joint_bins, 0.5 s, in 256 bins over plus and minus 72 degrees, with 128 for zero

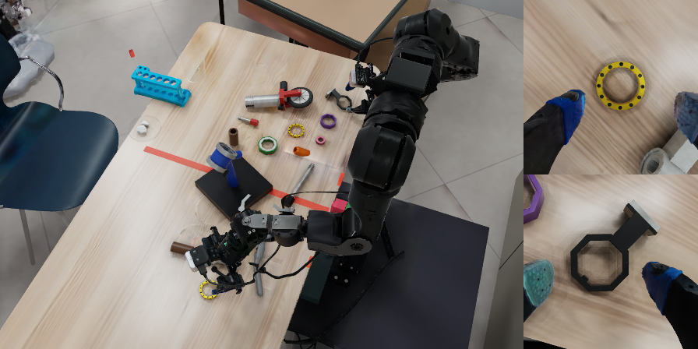R joints -34 38 8 62 5 20 21, 155 -347 29, 70 10 -71, 37 -90 24, 63. L joints -3 -6 -16 80 -10 27 51, 280 310 55, 36 36 -86, 70 -71 0, 63. Camera -20 739 1240, 21 -52 -83, -93 -38 0

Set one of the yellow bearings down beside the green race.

114 129 136 141 133 128 125 176 128 128 128 128 128 128 128 175
